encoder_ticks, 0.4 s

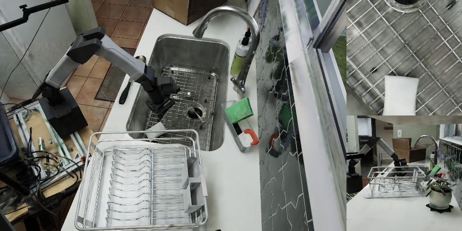R joints -37 135 90 -32 -10 -39, 357 -267 180, 28 0 -96, 5 -100 2, 58. Camera 36 -862 1093, 34 48 -81, 82 -57 0
1627,3583,3072,1687,1936,1606,58

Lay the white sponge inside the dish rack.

1617,3656,3040,1752,1949,1622,58
